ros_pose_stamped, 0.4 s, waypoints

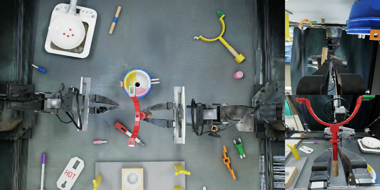R -12 2 189, -1 100 1, 100 1 2, 10. L 15 82 133, -5 -98 -20, 100 -5 -5, 0. Camera 0 7 849, 7 0 -100, 0 -100 0
right_pose: {position: {x: -0.0122, y: 0.0016, z: 0.1894}, orientation: {x: -0.491, y: -0.506, z: -0.506, w: 0.498}}
right_gripper: {position: 0.0104}
left_pose: {position: {x: 0.0152, y: 0.0817, z: 0.1328}, orientation: {x: 0.549, y: 0.548, z: -0.470, w: 0.421}}
left_gripper: {position: 0.0000}

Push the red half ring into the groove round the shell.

right_gripper: {position: 0.0000}
left_pose: {position: {x: 0.0795, y: 0.1180, z: 0.0791}, orientation: {x: 0.588, y: 0.635, z: -0.341, w: 0.366}}
